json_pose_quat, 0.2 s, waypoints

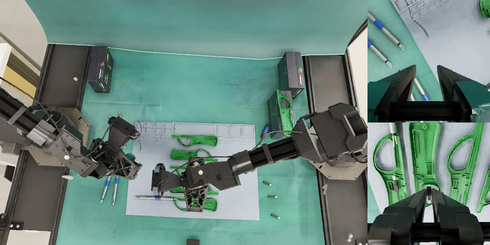R -143 -4 38, 1 -4 -100, 100 0 1, 5. L -69 214 85, 31 -20 -93, -49 -87 2, 28. Camera -236 27 890, 33 2 -94, 5 -100 0
{"right": {"position": [-0.143, -0.004, 0.038], "rotation": [0.017, 0.707, 0.707, -0.008], "gripper": 0.005}, "left": {"position": [-0.069, 0.214, 0.085], "rotation": [0.058, 0.951, -0.247, 0.178], "gripper": 0.028}}

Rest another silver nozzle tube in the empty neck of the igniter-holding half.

{"right": {"position": [-0.147, 0.010, 0.045], "rotation": [0.003, 0.707, 0.707, -0.001], "gripper": 0.000}, "left": {"position": [-0.026, 0.256, 0.087], "rotation": [0.020, 0.970, -0.090, 0.223]}}
